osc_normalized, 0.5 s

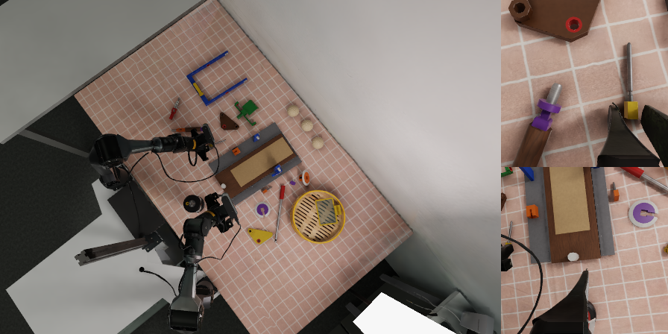R 282 -101 187, 43 3 -90, -20 -97 -12, 86. L 388 169 17, 44 -14 -89, -28 -96 1, 26. Camera 341 -178 1400, 9 11 -99, 78 -63 0

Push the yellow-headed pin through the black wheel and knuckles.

[0.000, 0.000, 0.000, 0.000, 0.000, 0.000, -0.72, -0.001, 0.000, -0.003, 0.009, 0.000, -0.002, 1.00]
